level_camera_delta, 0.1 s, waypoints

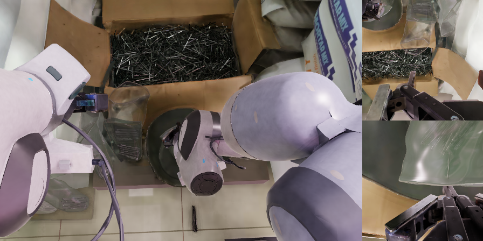R 7 867 329, -16 74 65, -92 13 -37, 2. L -202 529 252, -1 89 46, -100 0 -3, 88. Camera 1030, 1 93 37, 100 -1 0

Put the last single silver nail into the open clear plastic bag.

R500500501499500500509 L500500500500500500501
